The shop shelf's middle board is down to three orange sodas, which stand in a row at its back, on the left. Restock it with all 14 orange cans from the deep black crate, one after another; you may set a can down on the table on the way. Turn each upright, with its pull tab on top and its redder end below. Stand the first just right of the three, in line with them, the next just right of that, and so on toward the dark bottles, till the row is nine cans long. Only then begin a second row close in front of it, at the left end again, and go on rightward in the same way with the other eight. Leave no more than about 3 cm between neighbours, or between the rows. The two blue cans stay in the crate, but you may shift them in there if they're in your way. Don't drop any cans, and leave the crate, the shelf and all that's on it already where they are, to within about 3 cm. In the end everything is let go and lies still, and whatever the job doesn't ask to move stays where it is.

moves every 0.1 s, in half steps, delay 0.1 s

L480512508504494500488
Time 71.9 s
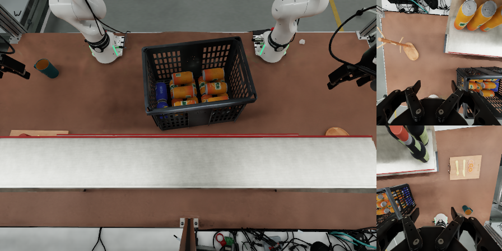C571 R362632336504599511400503507089e366588443 L620636327502600501400502492089e628588443

L462522516508488498488
L422544535514478496489
L391562551520470494500
L365576565522462490500
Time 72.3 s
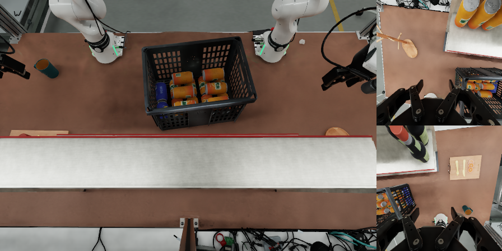C571 R362632336504599511400503507089e366588443 L614639329503600504401503486077e627588442

L355582574524458488500
L353584580520456484500
L355584584516454482500
L359582586508454482500
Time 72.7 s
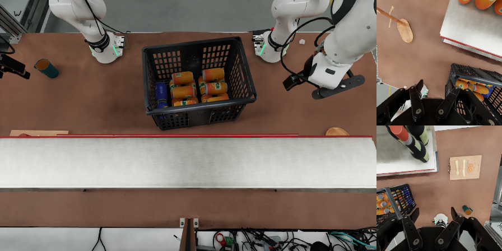C571 R362632336504599511400503507089e366588443 L589654341508598517408514464077e623588441

L361580588502454482500
L363582585494452484500
L363584585490452484500
L375582581486452488500
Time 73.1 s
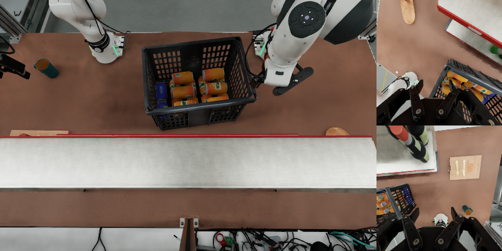C571 R362632336504599511400503507089e366588443 L569665352514597519419522446077e620589441

L387580577484454492500
L413568561484460496500
L433560551486464500500
L452546539490470502500
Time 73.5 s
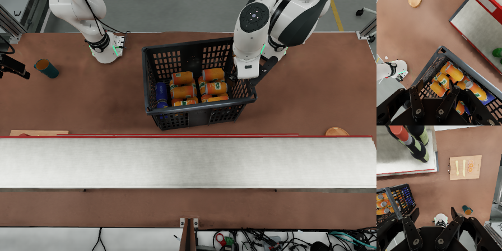C571 R362632336504599511400503507089e366588443 L552677364516598515433521429077e618589443

L464536530492474504500
L474528524492478504500
L476522522492480502500
L484512520494484502500
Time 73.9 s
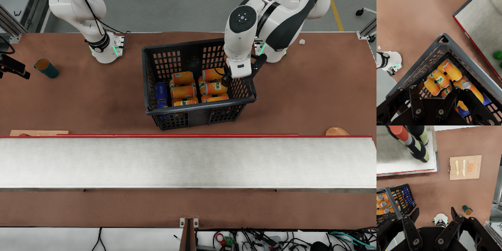C571 R362632336504599511400503507089e366588443 L546684367514598513441518421077e617589444

L488504516496490502500
L494496512496494502500
L496494510498494502500
L496494510498494502500
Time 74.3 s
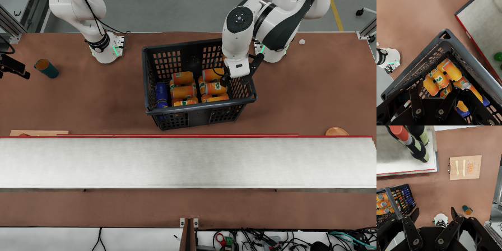C571 R362632336504599511400503507089e366588443 L545685368513598512444518419077e617589444

L496494510498494502500
L498494508
L500494506
L502494506
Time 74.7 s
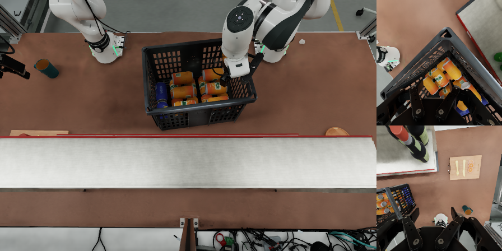C571 R362632336504599511400503507089e366588443 L544685369512598512445517418077e617589444

L504496504
L504498502
hold
hold
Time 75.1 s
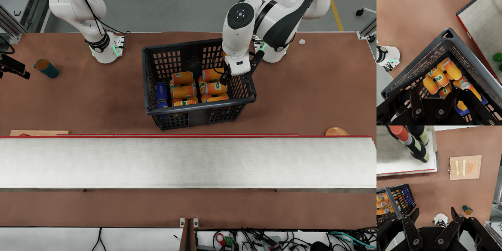C571 R362632336504599511400503507089e366588443 L545684370512599511446516418077e617588446

hold
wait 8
L486520506496494502500
L474538512492484502500
L458574528488466506500
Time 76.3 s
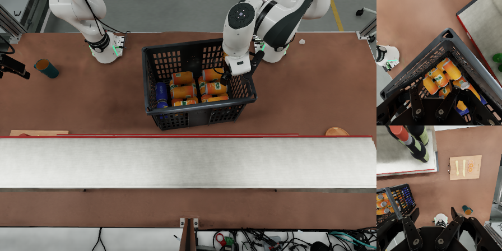C571 R362632336504599511400503507089e366588443 L544685369511599510447515416077e617588446

L444604543484452508500
L445620549484442514500
L451624549488436518500
L466608538492440518500
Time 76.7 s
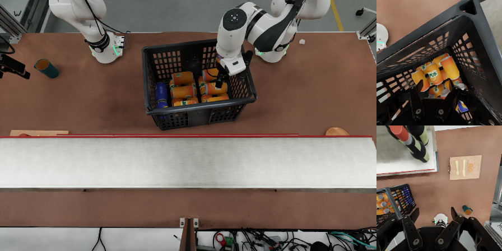C571 R362632336504599511400503507089e366588443 L536699374503600504469504405077e616588447

L478592530496446518500
L484570522500458514500
L486556518502466512500
L486544516502472510500
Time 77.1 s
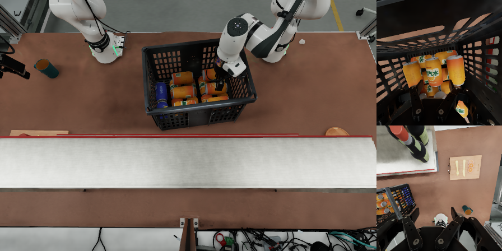C571 R362632336504599511400503507089e366588443 L533713377493600500496500400077e616588447

L484538516502476510500
L484526514502486506500
L486516514502492504500
L484510512
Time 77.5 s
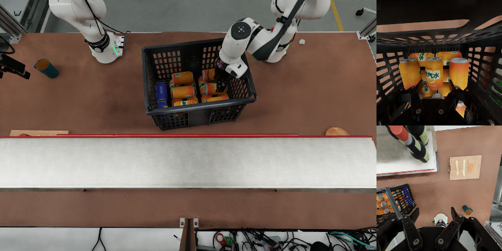C571 R362632336504599511400503507089e366588443 L533717378489599499507500400077e615589446

L484506512
L484506512
L486506512
L488506512
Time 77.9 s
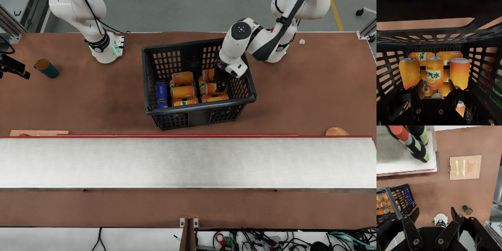C571 R362632336504599511400503507089e366588443 L533717378488599499509500400077e615589446

L490506508
L494504502
hold
hold
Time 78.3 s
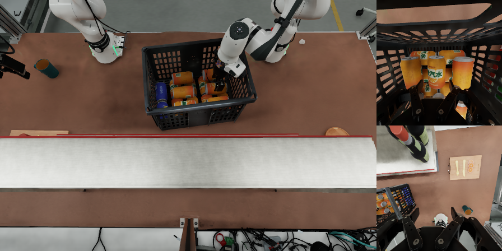C571 R362632336504599511400503507089e366588443 L532718380488599500508501400077e615589445

L500498496
L500496496
L500496496
L500496496
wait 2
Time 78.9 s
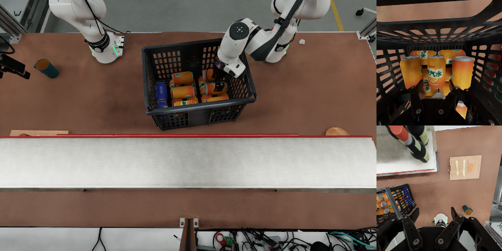C571 R362632336504599511400503507089e366588443 L531718380488599499508501400077e615589445

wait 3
L502512500
L502524500502502498500
L500534500
L498540498
L498540496
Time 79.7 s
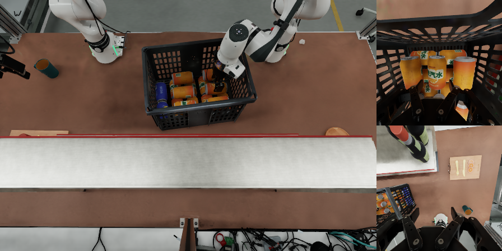C571 R362632336504599511400503507089e366588443 L531720380488599501508502400077e615589443

L498540494
L500538494
L500538494
L500536496
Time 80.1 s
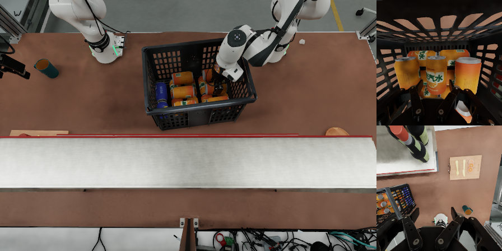C571 R362632336504599511400503507089e366588443 L531726380488599502509503400077e614591437

L500536498
L500536498
L502536500
L502526502
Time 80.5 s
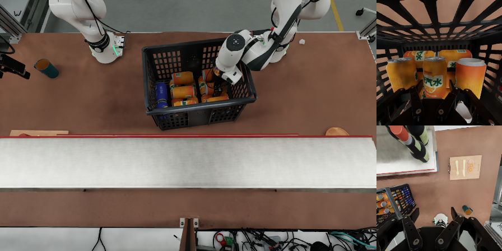C571 R362632336504599511400503507089e366588443 L531730379488599502509503400077e613592433

L500518502
L500510502494504498500
L500506502494504498500
L500504502494502498500
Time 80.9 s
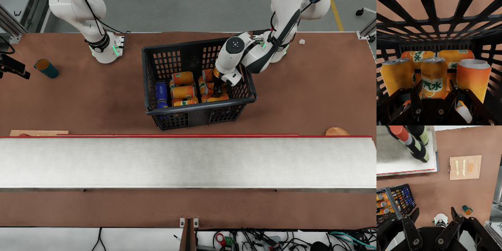C571 R362632336504599511400503507089e366588443 L531732379488599502509503400077e613593431

hold
L502504502496502500460
L504504502498502500460
L504502502498502500460
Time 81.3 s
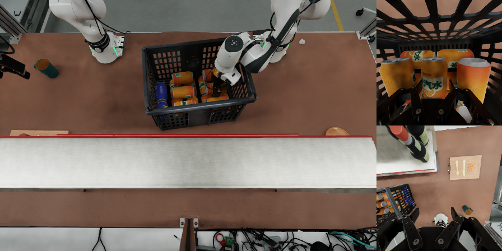C571 R362632336504599511400503507089e366588443 L530732380488599501508502400071e613593431

L506500498498500500460
L506500498498500500460
L506500500500500500460
L506500500
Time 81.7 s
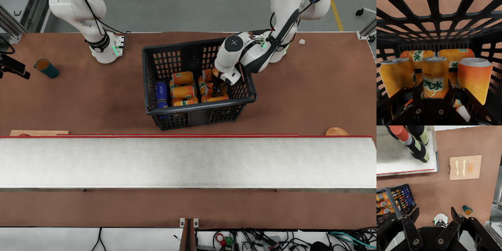C571 R362632336504599511400503507089e366588443 L530733380488599500508501400066e613593431

L506500500
L506500500
L506500500
L506500500
L506500500
L506500500
L506500500
L506500500
L506500500
L506500500
L506500500
L506500500
L506500500
L506500500
L506500500
L506500500
L504484500
L502466500
L500440500
L496414500
L490372500
L482338500496504498490
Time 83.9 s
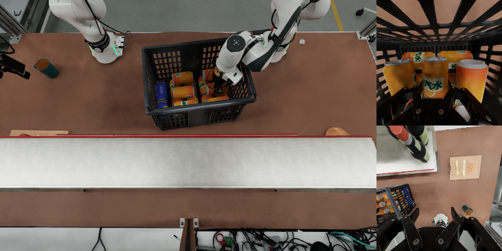C571 R362632336504599511400503507089e366588443 L532729379488599502508503400066e613591435

L472304486490516494490
L464284474484530490490
L458278454476544482490
L453282437470556476490
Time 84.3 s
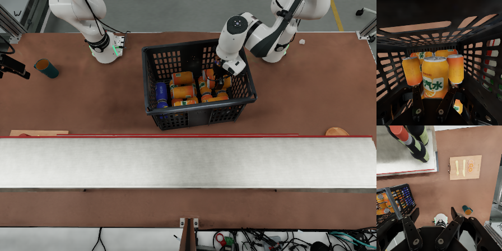C571 R362632336504599511400503507089e366588443 L531707376493600497500497400066e616588448

L453298409462562464490
L453310391456566458490
L453330367453566453490
L448350349451564449490
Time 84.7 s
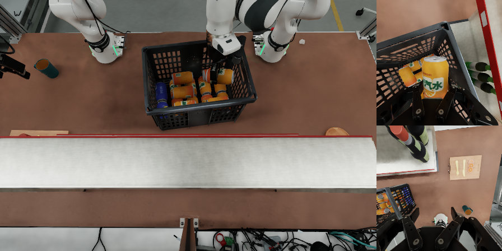C571 R362632336504599511400503507089e366588443 L528678363509596473466477409066e616588451

L448380329453556445490
L450404317453548443490
L454430308453540439490
L458448302453534437490
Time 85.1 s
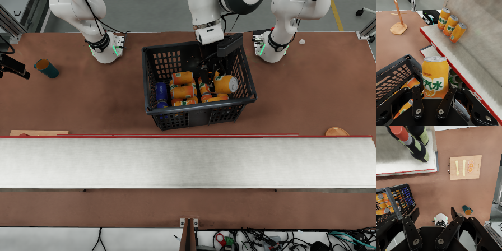C571 R362632336504599511400503507089e366588443 L526658334526573437429470436066e611592437

L466464308455526436490
L474472314455518438490
L484478332459512444490
L490478348461508450490
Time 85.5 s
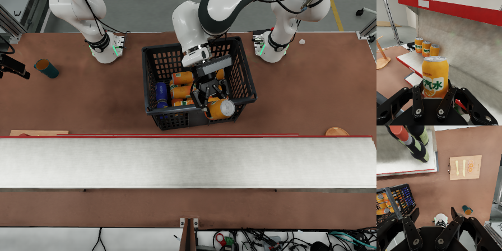C571 R362632336504599511400503507089e366588443 L524657310534547419414481453066e604599421

L500480354464504454490
L508480354464502456490
L526492352470500464490
L538506352476498472490
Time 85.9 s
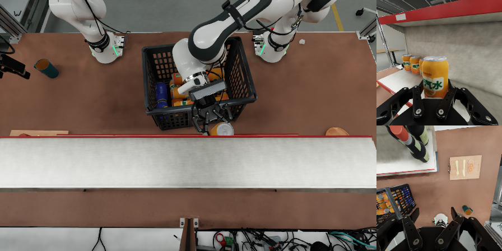C571 R362632336504599511400503507089e366588443 L527659288538522410408496460066e598609411

L543516368486496486490
L539522384492498496490
L529518406
L523512422
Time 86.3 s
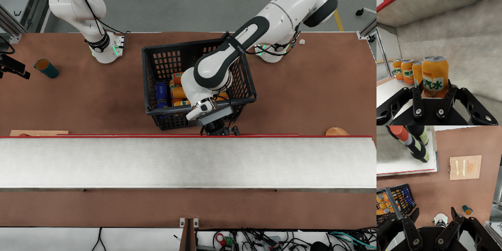C571 R362632336504599511400503507089e366588443 L536666270540513409408502460066e596617403

L515506438
L509504446494498502490
L500494460494498502490
L492486470494500502490
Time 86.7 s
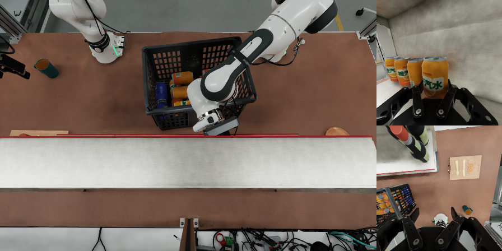C571 R362632336504599511400503507089e366588443 L541671263540513409409503460066e597620399

L488480476492500502490
L486476480492500502490
L488474480492500504490
L488476482494498504490
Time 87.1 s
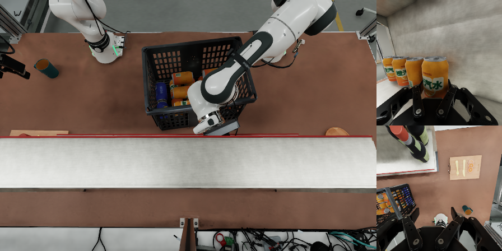C571 R362632336504599511400503507089e366588443 L541672262540513409408503460066e597621398

L490480484494498504490
L490486488
L494492494
hold
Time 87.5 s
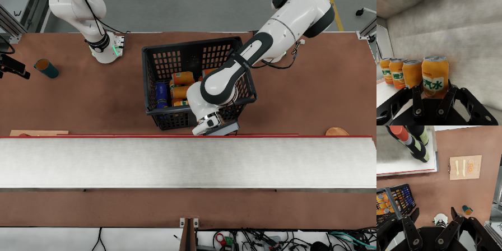C571 R362632336504599511400503507089e366588443 L540669259540512409408500460066e596623397

hold
L502498504
L502496506
L502496504
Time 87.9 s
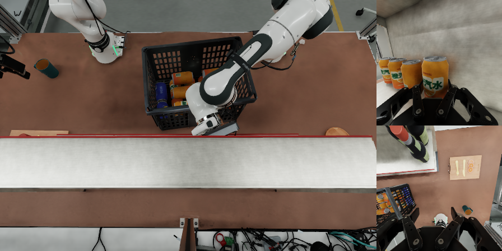C571 R362632336504599511400503507089e366588443 L539669259540511409409500459066e596624397

L502498504
hold
hold
hold
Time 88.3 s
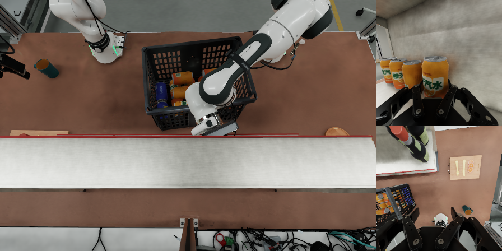C571 R362632336504599511400503507089e366588443 L539669259541511409409500459066e596624397

L510514500
L518528498498502496490
L518534498
L516538498
L512530500
L510520500
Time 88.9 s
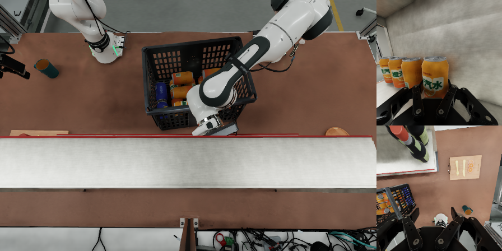C571 R362632336504599511400503507089e366588443 L541673259540510409409503460066e596625396

L508510502
L508508502
L508508502
L508508502
L508508502
L508508502
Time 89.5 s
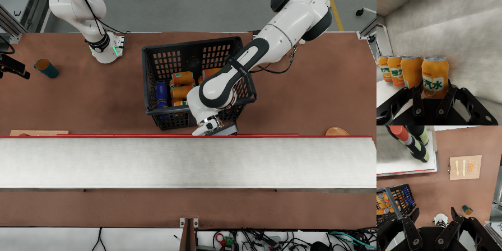C571 R362632336504599511400503507089e366588443 L541674259540510409409503460066e596625396

L508506502498500504522
L508506502500500504522
L506506502502500502522
L504506504502500500515
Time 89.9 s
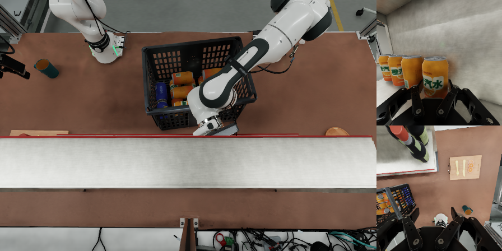C571 R362632336504599511400503507089e366588443 L541674259540509409409501459079e596625396

L502506504
L500504504
L500502504
hold
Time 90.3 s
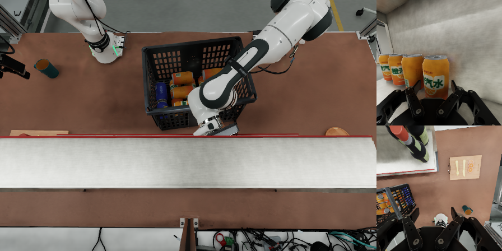C571 R362632336504599511400503507089e366588443 L542675259541509409409501459088e596625396

hold
hold
hold
hold
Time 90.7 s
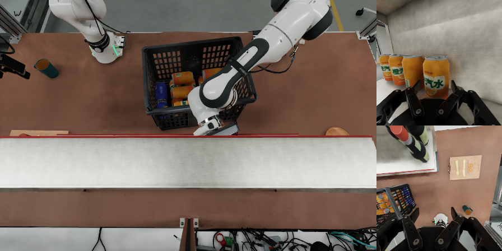C571 R362632336504599511400503507089e366588443 L542674259540509409409501460088e596625396

L496502508
L492500516
L488496524
L484494532
L484490536
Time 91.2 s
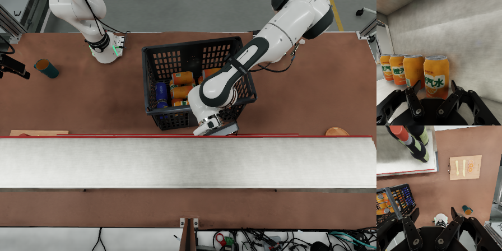C571 R362632336504599511400503507089e366588443 L541674260540509409408501460088e596624397

L484488540
L483480552
L479472562
L465458592506496500500
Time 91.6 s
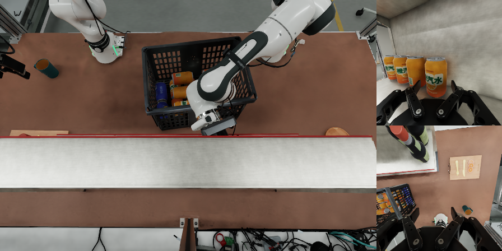C571 R362632336504599511400503507089e366588443 L538672266539509408408501461088e596620400

L451446621512496498500
L438446653528496492500
L430450675542500484500
L424462685556506475489
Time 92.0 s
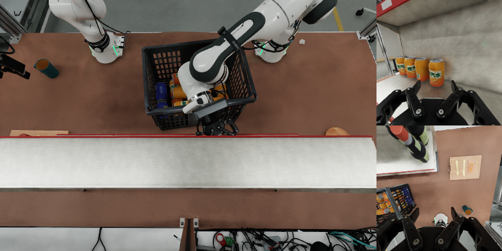C571 R362632336504599511400503507089e366588443 L530666282539517410408504461088e596613407

L426474685566512471489
L428494681576522465490
L430508677580530463500
L430526671586540459500
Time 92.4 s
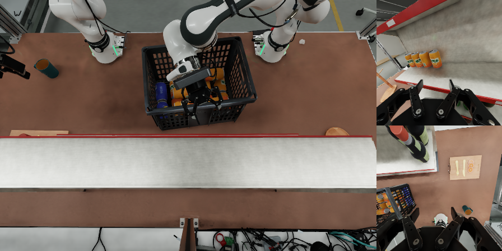C571 R362632336504599511400503507089e366588443 L517663311536542417407527473077e596605417

L430540669588548457500
L434564657588558455500
L438580645590566455500
L445602629590572457500
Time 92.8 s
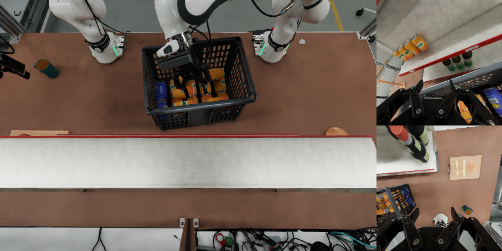C571 R362632336504599511400503507089e366588443 L506669339529568433414550513077e597602423

L447620615590574461500
L445640601590578469500
L441654593592580475500
L443652579588576487500
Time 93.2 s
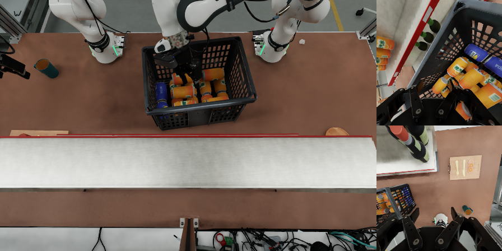C571 R362632336504599511400503507089e366588443 L501686358526586456441550563077e596604420

L445642569584568495500
L449616555572556501500
L450592545562546505500
L450564535550536509500
